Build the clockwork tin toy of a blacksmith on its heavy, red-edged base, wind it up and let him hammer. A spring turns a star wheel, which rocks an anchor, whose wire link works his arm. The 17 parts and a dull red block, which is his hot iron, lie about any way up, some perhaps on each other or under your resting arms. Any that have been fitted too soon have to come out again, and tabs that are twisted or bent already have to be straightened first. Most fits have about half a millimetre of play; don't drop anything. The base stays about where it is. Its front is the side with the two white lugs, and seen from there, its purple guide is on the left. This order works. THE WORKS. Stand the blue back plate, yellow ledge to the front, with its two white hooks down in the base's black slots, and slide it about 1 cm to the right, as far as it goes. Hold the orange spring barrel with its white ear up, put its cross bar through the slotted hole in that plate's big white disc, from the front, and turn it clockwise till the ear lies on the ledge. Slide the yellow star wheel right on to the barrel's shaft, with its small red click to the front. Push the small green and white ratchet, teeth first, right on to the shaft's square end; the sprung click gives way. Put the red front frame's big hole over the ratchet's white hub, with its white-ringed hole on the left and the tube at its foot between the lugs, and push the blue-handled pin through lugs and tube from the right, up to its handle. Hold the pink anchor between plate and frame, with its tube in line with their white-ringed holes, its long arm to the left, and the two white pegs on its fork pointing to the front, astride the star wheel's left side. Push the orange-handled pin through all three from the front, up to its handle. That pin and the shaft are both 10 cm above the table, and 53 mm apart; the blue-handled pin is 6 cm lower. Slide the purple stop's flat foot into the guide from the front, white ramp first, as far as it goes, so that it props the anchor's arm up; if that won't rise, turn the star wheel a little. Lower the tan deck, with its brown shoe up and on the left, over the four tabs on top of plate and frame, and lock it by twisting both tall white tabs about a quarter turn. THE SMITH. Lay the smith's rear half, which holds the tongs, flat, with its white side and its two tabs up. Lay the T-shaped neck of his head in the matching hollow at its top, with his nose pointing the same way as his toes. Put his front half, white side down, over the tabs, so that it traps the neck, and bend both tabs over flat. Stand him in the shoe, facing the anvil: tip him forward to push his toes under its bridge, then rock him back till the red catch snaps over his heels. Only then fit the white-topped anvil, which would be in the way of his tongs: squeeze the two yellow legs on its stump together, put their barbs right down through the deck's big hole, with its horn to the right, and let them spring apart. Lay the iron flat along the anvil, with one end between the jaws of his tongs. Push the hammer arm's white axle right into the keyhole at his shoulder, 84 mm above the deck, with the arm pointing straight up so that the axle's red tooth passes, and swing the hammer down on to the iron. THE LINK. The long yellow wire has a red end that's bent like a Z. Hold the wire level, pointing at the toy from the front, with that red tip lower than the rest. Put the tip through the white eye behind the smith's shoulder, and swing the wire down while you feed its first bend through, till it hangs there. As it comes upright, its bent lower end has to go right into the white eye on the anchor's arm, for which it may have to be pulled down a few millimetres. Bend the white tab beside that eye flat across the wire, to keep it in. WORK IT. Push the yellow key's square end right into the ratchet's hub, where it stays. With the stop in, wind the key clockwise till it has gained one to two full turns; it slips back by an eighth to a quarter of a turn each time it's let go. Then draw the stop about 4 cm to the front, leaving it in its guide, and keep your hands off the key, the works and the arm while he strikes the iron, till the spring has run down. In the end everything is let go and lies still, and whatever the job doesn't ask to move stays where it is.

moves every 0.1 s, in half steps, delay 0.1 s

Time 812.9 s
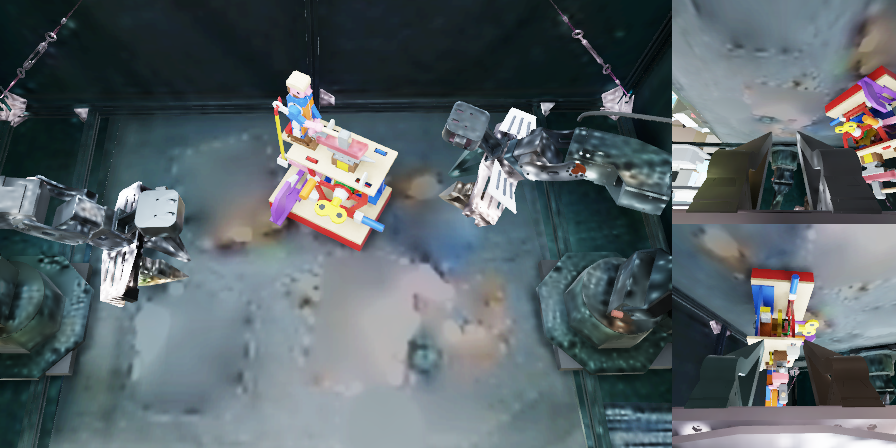C563 R542688362441576528459502409037 L454687329561579497499505600021

L504498501
L504494501
L503496500
hold
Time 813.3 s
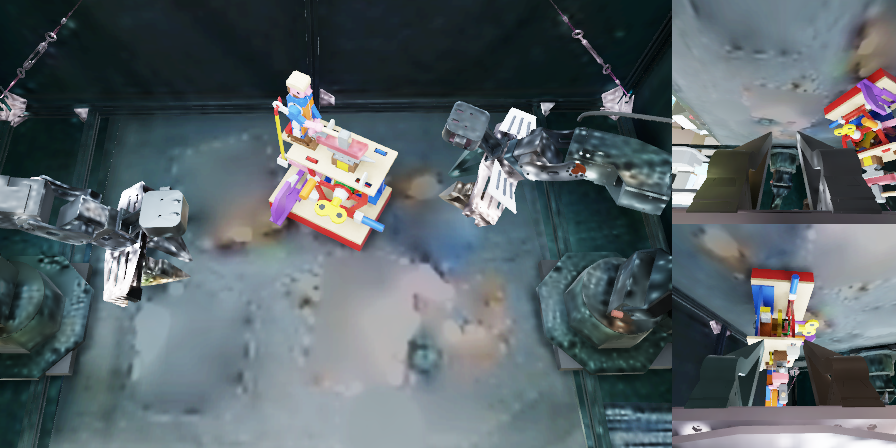C563 R542688362441576528459502409037 L454688329560580497499505600021

hold
hold
hold
hold
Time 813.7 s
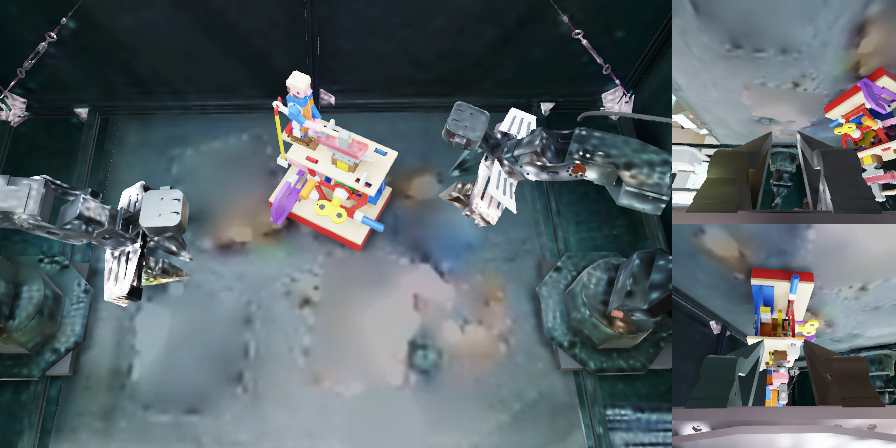C563 R542688362441576528459502409037 L454687329560580497499505600021

hold
hold
hold
hold
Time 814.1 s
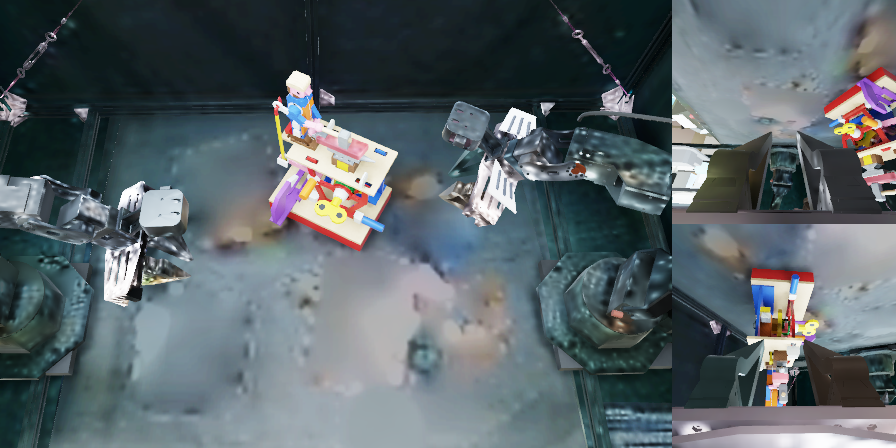C563 R542688362441576528459502409037 L454687329560580497499505600021

hold
hold
hold
hold
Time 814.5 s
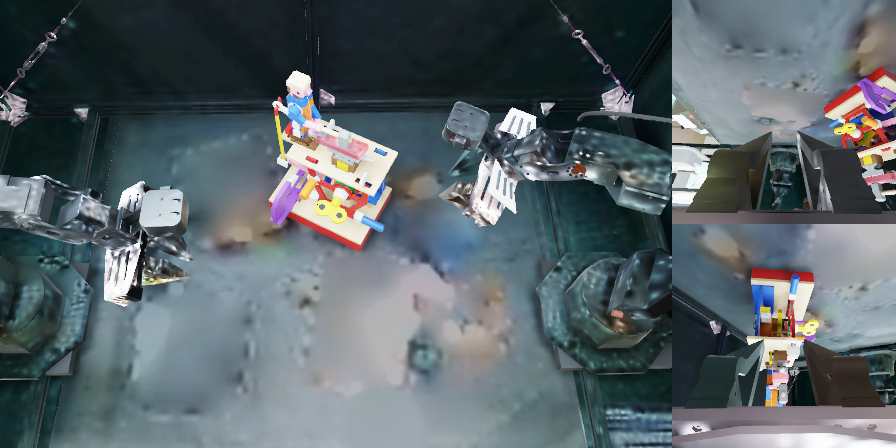C563 R542688362441576528459502409037 L454687329560580497499505600021

done
